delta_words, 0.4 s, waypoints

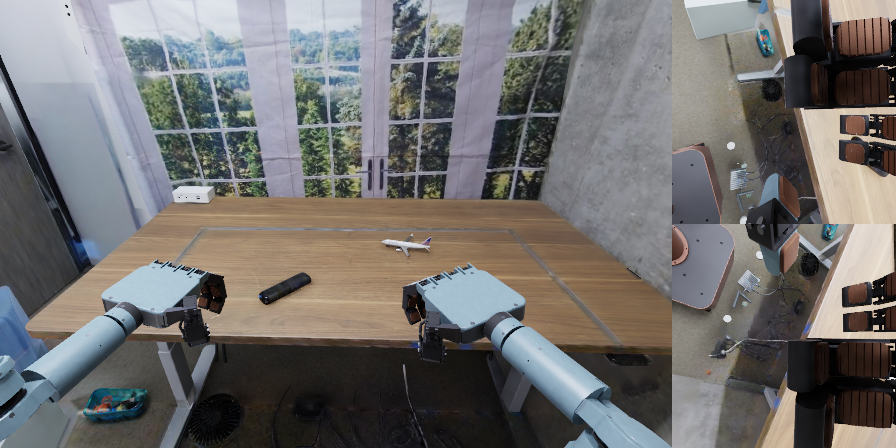R 153 414 379, 0 100 0, -9 0 -100, 64, tips -74 -67 113, -88 -141 119, -66 -155 116, -14 -82 61, 5 -92 53. L -239 426 419, 1 100 0, -14 0 99, 62, tips -75 71 110, -84 142 115, -61 155 113, -12 82 61, 8 92 53. Base. Camera 526, 0 47 88, 100 0 0

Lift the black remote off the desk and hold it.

R right 0 open 2t500500500m500501500r500500500l500500500 L open 3t500500500i500499500m500499500r500500500l500500500 B520501500
